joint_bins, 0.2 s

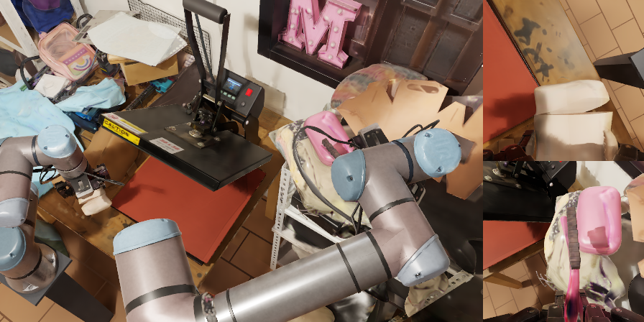R joints 48 -90 73 -69 -67 81, 499 -432 466, 20 33 -92, 84 -54 0, 18. L joints 38 -129 138 -97 -85 -110, 254 234 180, 5 8 -100, -85 53 0, 73. Camera -34 -444 1318, 45 26 -85, 50 -87 0

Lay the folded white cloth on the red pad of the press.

124 111 147 125 128 131 1 125 131 127 126 130 131 98
